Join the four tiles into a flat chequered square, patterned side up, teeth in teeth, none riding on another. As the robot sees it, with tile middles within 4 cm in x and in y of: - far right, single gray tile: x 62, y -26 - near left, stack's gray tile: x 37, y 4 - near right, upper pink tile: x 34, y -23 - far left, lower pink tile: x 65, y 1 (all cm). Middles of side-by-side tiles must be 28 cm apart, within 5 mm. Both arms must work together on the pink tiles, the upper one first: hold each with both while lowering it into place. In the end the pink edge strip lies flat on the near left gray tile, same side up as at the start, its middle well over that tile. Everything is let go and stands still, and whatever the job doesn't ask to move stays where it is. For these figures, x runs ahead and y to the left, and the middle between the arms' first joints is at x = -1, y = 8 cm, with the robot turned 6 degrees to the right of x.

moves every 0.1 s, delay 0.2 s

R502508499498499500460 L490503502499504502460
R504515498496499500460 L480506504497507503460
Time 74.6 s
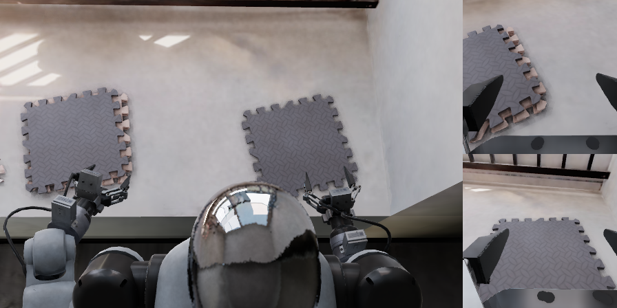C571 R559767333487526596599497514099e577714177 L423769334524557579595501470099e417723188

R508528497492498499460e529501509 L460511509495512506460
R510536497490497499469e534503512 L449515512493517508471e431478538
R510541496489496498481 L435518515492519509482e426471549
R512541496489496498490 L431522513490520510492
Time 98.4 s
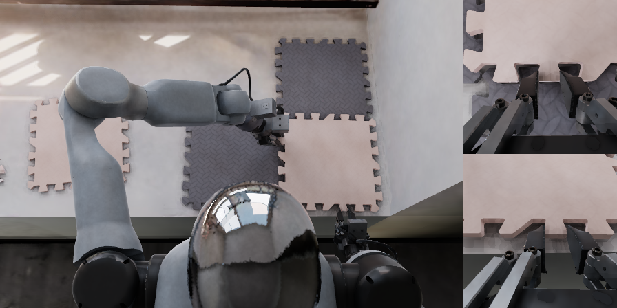C571 R579806314501553585600501498024e587710179 L537804364552585500498501400024e430687341

R500505501 L500507501
R500506500 L499507500
R500506500 L499507500
R500504500 L500504501
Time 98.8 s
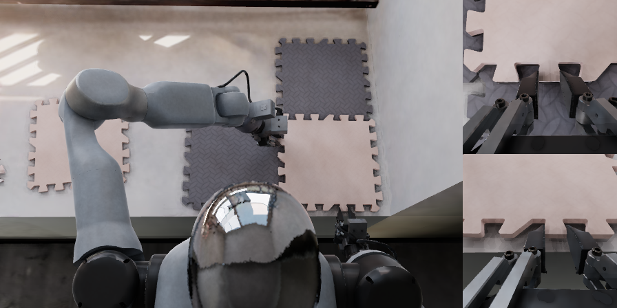C571 R580807314501553585600501498024e587711179 L537806364553585500498501400024e430688341

R500502500 L500502501
hold
hold
L499500500501500500514
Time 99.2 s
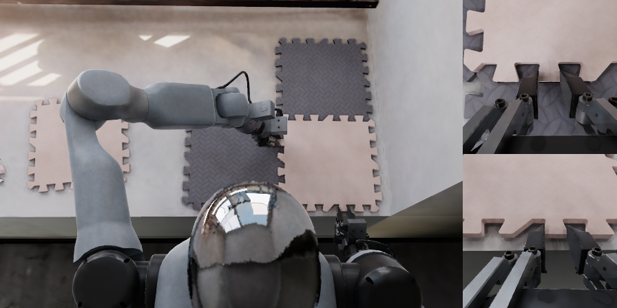C571 R580808314501553585600501498024e587711180 L537806364553585500499501400024e430689341

L500499500501500500508
L499490500500500500506
L498482499
R500500500500500500514 L481477500500500500508
R500499500500500500513 L463477498501500500508
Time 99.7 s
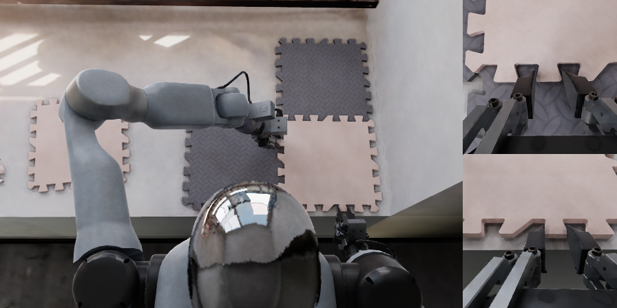C571 R580808314501553585600500499024e587711180 L537804364553585500498501400032e426686340

R500494499500500500512 L446486494500493500506
R500488497 L443492487499487500500
R498479500 L441498480499481500500
R495473504 L444498479499478500500
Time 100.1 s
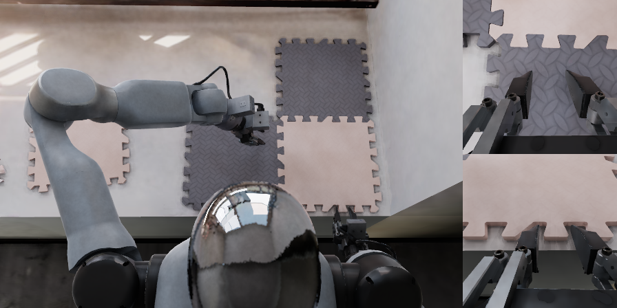C571 R579806314501553585600501499036e588710179 L517798364552585506509502400039e411681334

R486473521502497500500 L445500477498478500500
R479478533502495499500 L445500478499478499500
R475479541503495499500 L444501478499477499500
R473478542503495500500 L445501478498476499500
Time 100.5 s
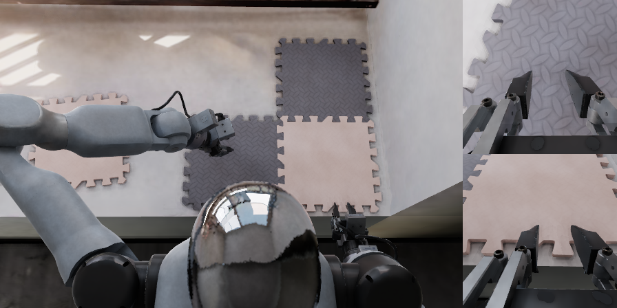C571 R574798320498553585600500502036e589710180 L493797359548585523541502409039e390681318

R473478542503495501500 L446500479498477499500
R473477542503495500500 L445500480499477500500
R473478541503495500500 L444500481499476500500e472499448
R472477541503494500500 L445500481499476499500
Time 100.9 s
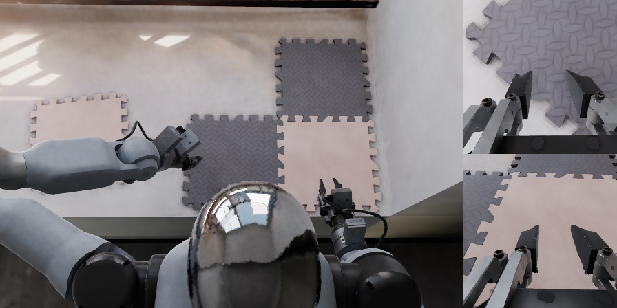C571 R564791335493551586600500509036e591723188 L469798352537585538570501428039e374682297

R475479538503495500500 L444499484499476499500
R477480536503496500500 L444500484499476500500
R481485529502496500500 L444499485500476500500
R485487525502497500500 L444500484500476499500
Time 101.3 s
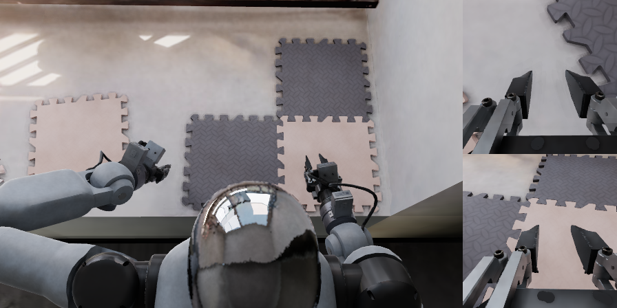C571 R553784350487548587599499516036e592735198 L445798345522585547590501457039e366682274

R489491517 L443501484499476499500
R492494512500499500500 L443501484499476500500
R496497506 L451500487500479500500
R499498503e508499505 L458499489500482500500
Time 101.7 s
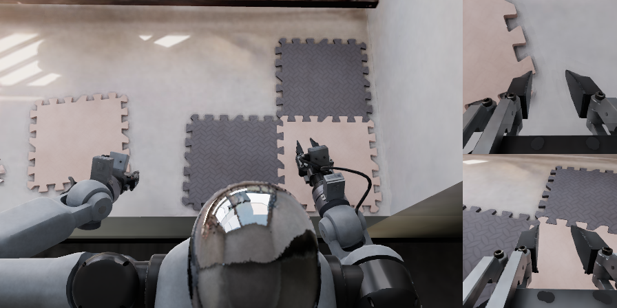C571 R548780357484547587598499519036e592742206 L422799339505586551599500490039e364683253

Re509497503 L468500492500487500500
L475499496500490500500
L487499499500494500500
L495498502
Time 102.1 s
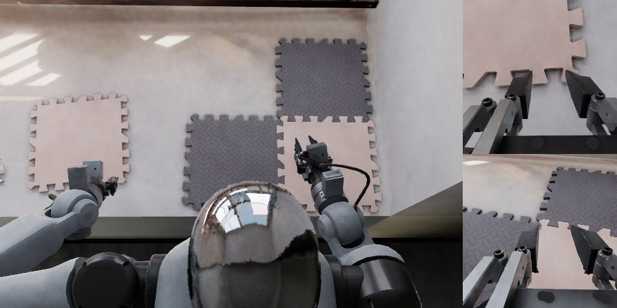C571 R548780358484547587598499519036e593743208 L409799335496586551600499509039e364683242

L499499502
hold
hold
hold
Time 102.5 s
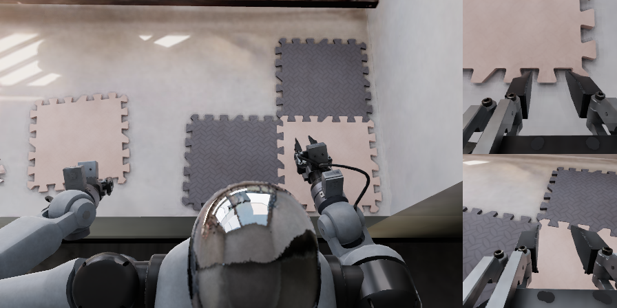C571 R548780358484547587598499519036e593743208 L407799335494586551599500511039e364683242

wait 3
L499508500
L499517501500501500500
L499522498
L498522497
L498518497
L498514497
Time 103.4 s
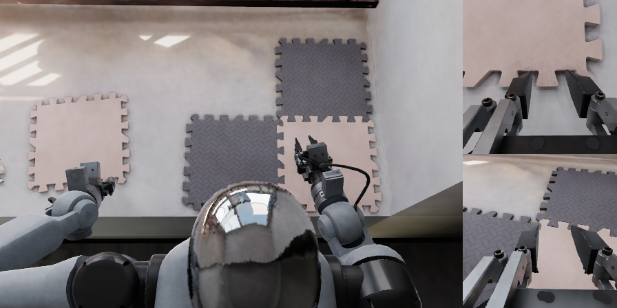C571 R548780358484547587598499519036e593743208 L407805336495585552599499511039e364683248

L499508497
L500503497
L501501498499500500460
L501501498499500500460
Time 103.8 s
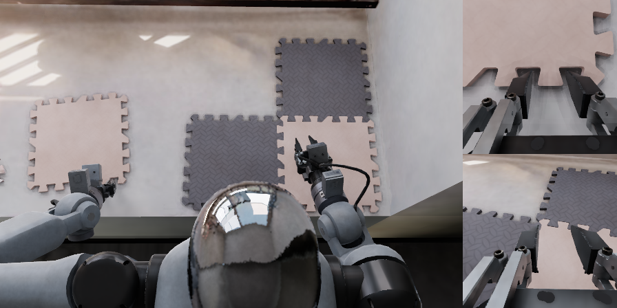C571 R548780358484547587598499519036e593743208 L407808336495586552599500511039e363683253

L501501498500500500472
L501501498500500500477
L501501499500501500477
L501500499499501500477
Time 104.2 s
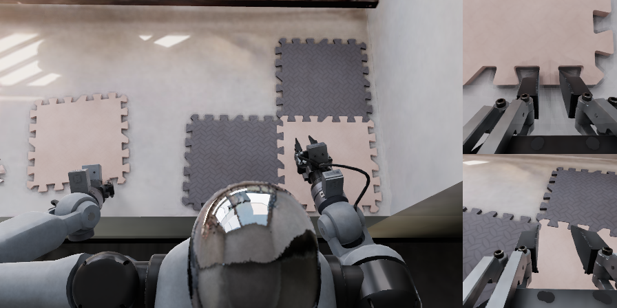C571 R548780358484547587598499519036e593743208 L407808336494586551599500511024e363683253

L500496499
L500491499
L501484501
L501478504
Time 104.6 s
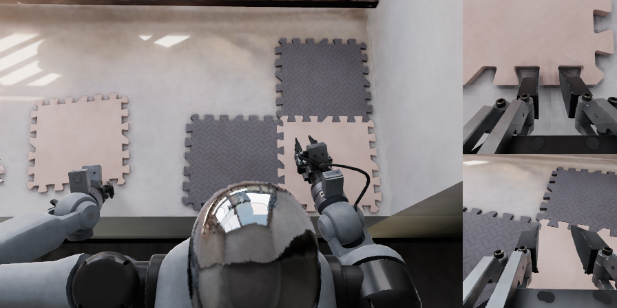C571 R548780358484547587598499519036e593743208 L407808335495587550599500510024e364683250

L501484505
L501492505
L500498502
L500498502
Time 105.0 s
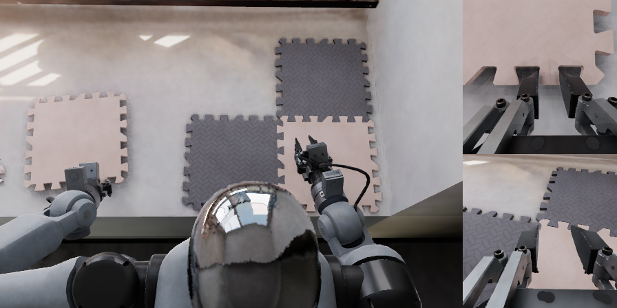C571 R548780358484547587598499519036e593743208 L407803335495587550599500510024e364683245

L500498502
L500498502
L499498502
L500499502
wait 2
R499501508 L506500506500504500490
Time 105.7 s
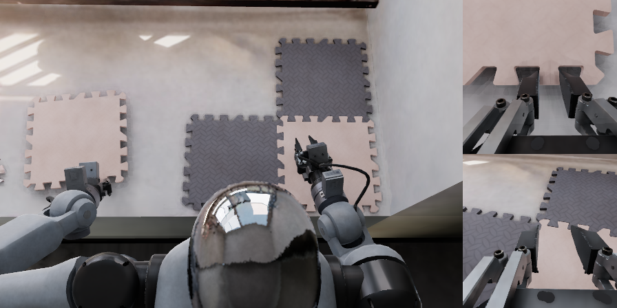C571 R548780358484547587598499519036e593744209 L407802336495586550599500510024e364683246

R497502516 L511499512500508500490
R495504529499502500500 L518498522501515500490
R493506538498503500500 L523498528501519501490
R491505549499503500500e489530554 L527498533501522501490
R490506554498503500500e490528561 L529498536500524500490
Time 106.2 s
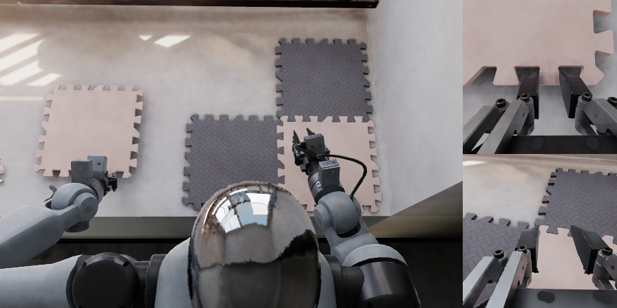C571 R546781368486548586599499517036e590750219 L415802343505586551600500491024e364683253

R489507557498503500500 L527499537500524501490
R488507557498503500500 L526498538501524501490
R489509557498503500500 L528498537501524501490
R490508557498503500500e492506564 L526498538501524501490
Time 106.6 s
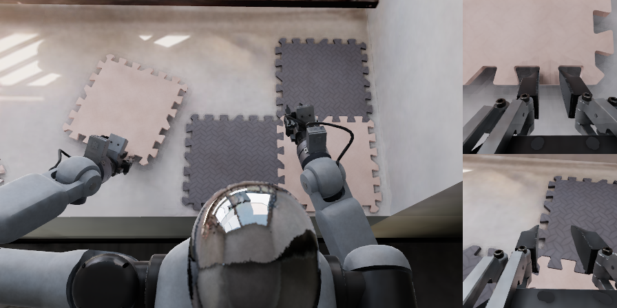C571 R542783390490551586599499512036e584760242 L429801356524586546590499455024e365681270

R491509556497503500500e496500564 L526499538500524501490
R491509557497503499500 L525499539500523501490
R489510557497503500500 L526498540501524501490
R488510556497503500500e488490559 L526497540501524501490
